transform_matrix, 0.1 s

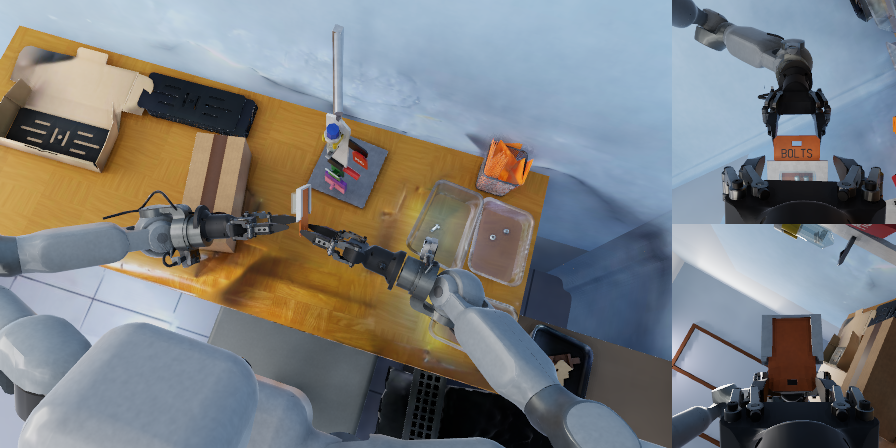R 369 -35 286, 10 99 0, 49 -5 -87, 55. L 372 5 283, 28 -93 22, 49 -5 -87, 78. Camera 123 -169 1282, 26 9 -96, 31 -95 0
right matrix: 0.863 0.495 0.102 0.369 -0.088 -0.053 0.995 -0.035 0.497 -0.867 -0.002 0.286; gripper: 0.055
left matrix: -0.822 0.494 0.284 0.372 -0.355 -0.054 -0.933 0.005 -0.446 -0.868 0.220 0.283; gripper: 0.078

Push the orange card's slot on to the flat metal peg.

right matrix: 0.864 0.494 0.101 0.369 -0.087 -0.051 0.995 -0.035 0.496 -0.868 -0.001 0.286; gripper: 0.014
left matrix: -0.821 0.495 0.284 0.375 -0.358 -0.059 -0.932 -0.009 -0.444 -0.867 0.225 0.287
